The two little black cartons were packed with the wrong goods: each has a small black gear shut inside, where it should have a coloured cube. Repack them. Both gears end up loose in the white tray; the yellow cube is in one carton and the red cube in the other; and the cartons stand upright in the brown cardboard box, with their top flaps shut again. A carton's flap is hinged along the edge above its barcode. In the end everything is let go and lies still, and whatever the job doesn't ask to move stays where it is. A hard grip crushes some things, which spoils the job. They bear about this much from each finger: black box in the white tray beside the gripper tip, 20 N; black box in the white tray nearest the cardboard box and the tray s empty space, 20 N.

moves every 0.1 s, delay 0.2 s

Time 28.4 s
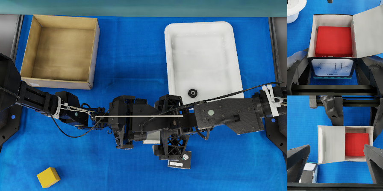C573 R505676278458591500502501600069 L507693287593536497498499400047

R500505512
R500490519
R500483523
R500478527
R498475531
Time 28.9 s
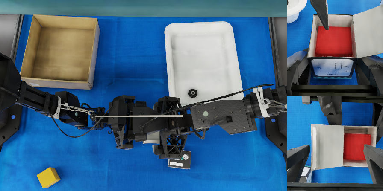C573 R505681282459591500501500600069 L507693287593536497498499400047

R496483533499501503500
R496492531499501503500
R495495523500501503500
R496501515
R497506509
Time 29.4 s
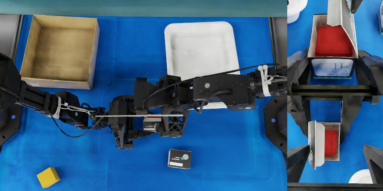C573 R506678296459591500501500600069 L507693287593536498498499400047

R498510506
R500510506
R500508504
R499508502
R500508501
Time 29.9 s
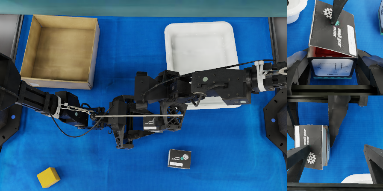C573 R505681298458591500501500600069 L507693287593536497498499400047

R500509500
R500507501
R500504500
R501504500
R501503500
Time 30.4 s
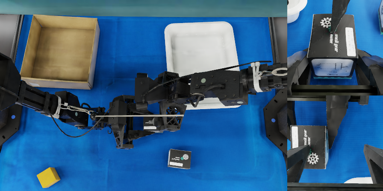C573 R505683298458591500501500600069 L507693287593536497498499400047

R501503500
R501503501
R501503500
R501502500
R501502501
hold
R501502501
R501502500
R501502500
R501503500
R501502500
L501498500
R502502500
hold
R512492497 L501501500
R524483495500500501500 L501502500
R527479494 L500505500
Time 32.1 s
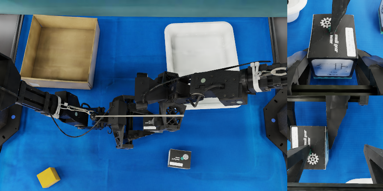C573 R505683299457590500501501600069 L507693287593536497498499400047

R528475490499498505500 L499508500500500501515
R527470485499497509500 L497511500500500503515
R522472485499497510500 L496513500500500504510
R521473482500496510500 L494513500500500513500
R522474481500496511500 L493513500500500521500
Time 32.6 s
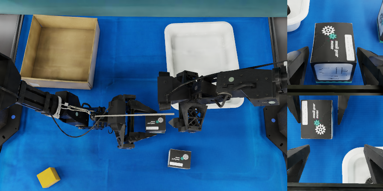C573 R517677296454589499500501600069 L508690287595531497498499400061

R522475479500496511500 L494507500500500525500
R520477480499496510500 L494503500500501526500
R517480482499497509500 L493504501500500526500
R515482484499497508500 L493504503501500526500
R512485485500498507500 L493504503500500526500
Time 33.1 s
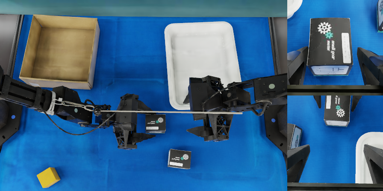C573 R527668289443582496495501600069 L507691286583555496497497400061

R510487487500498506500 L493503503500500526500
R506491491500498504500 L494502503500500518500
R505492492500498503500 L493502503501500518500
R504492493500499503500 L493502503501499519500
R504493493500499503500 L494502503501499517500
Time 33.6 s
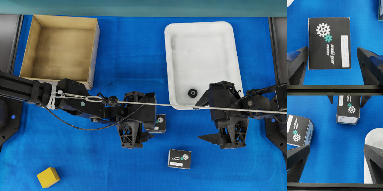C573 R532664284438578495492501600069 L506690286563578495497497400061

R504494493500499503500 L494502503501499518500
R504493493499498503500 L492504503501499521500
R502493493499498503500 L492506503501499518500
R502494494 L491508503501499521500
R503494493500499502500 L491508503501499524500
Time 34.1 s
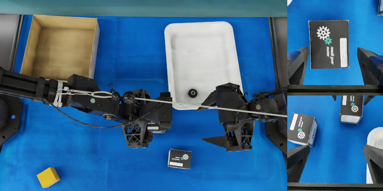C573 R535662282435576494491500600069 L506687286543590496498497400061

R502495494 L491508503501499519500
R501496495 L492509503501499511500
R500497497 L494509502501499506500
R499497497 L494510502500500505500
R499497497 L494509502500500505500
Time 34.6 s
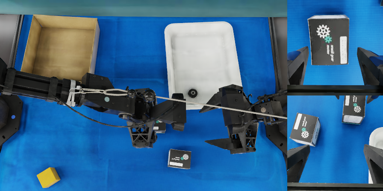C573 R536661281434575494491500600069 L505687286527596497499498400061

R499497497 L494509502500500505500
R499497498 L495507502500500504500
R499497499 L497504502
R498497499 L499502501
R499498499
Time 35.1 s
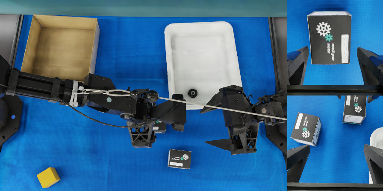C573 R536661281434575494490500600069 L504689286524597497499498400061

R499498499
R498498500
R498498500
hold
hold
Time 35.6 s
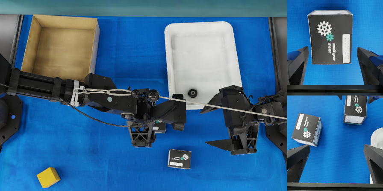C573 R536661281434575493490500600069 L504689286523597497499497400061

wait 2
L503500501501499500500
L506500502
L505501501500498500495
L502500500500499500495
L501500500500499500492
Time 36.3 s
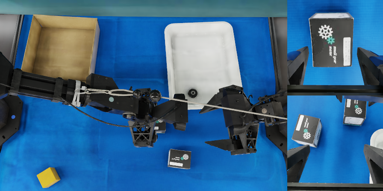C573 R535660281434575493490500600069 L505689287523597498500498400060

L500500500500499500492
L500501500500499500492
L500500500500499500492
L500500500500500500492
L500500500500500500493
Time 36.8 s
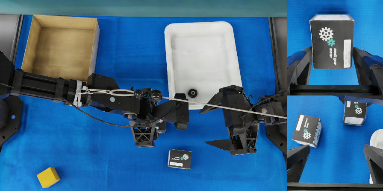C573 R535660281434575493490500600069 L505689287523597498500498400049

L500500500500500500495
L500500500500500500495
L493484505500500500506
L485469510
L471458519500498499500
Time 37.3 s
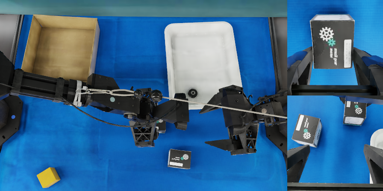C573 R535660281434575493490500600069 L505689287523597498501498400047

L460454526500496498500
L457464527500496499500
L460474525500497499500
L462481522500497500500
L473487513
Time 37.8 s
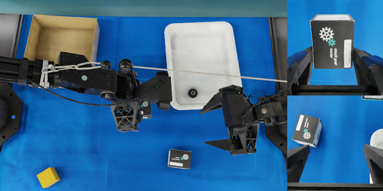C573 R535660281434575493490500600069 L493675296523597499505498400047

L473489513
L469490515499499500500
L463489520499497500500
L472492515
L471494514
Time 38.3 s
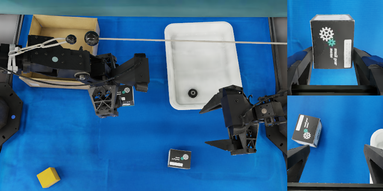C573 R535660281434575493490500600069 L481669304524597500508498400047

L468495515500499501500
L463494520500498501500
L472497515
L471500515499498501500
L468501515499498501500
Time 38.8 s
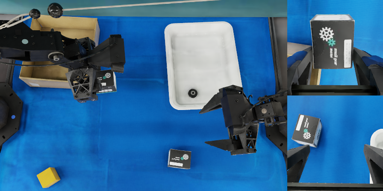C573 R535660281434575493490500600069 L468665313525597502512499401047

L462500519499497501500
L472501514
L472503513499498501500
L468506514499498501500
L462507519499497501500
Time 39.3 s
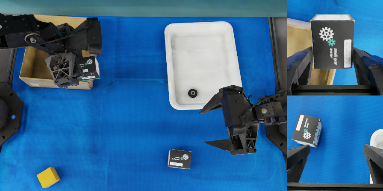C573 R535660281434575493490500600069 L457663320525597502515499401047

L472506514499497501500
L473510512498498502500
L471514513498499502500
L464515518498497501500
L474512512498497501500
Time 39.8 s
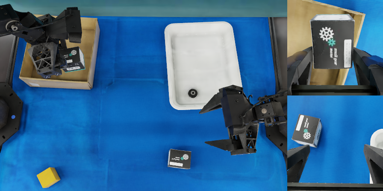C573 R535660281434575493490500600069 L445664328525597503517499401047

L476517510
L476524510
L471530514
L479524509
L486527502497499501500
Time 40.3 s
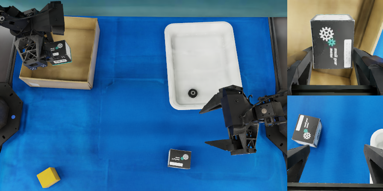C573 R535660281434575493490500600069 L434670336525597504518500402047

L492530498
L492531498
L492528499497499501500
L493525497497499501500
L494521496497499501500
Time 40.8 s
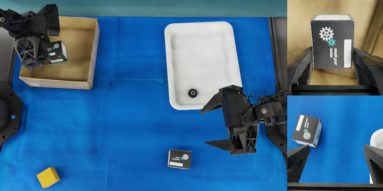C573 R535660281434575493490500600069 L429679340525597505519500402047

L494519495497500502500
L495514495
L496514494497500501500
L497514494
L496516494
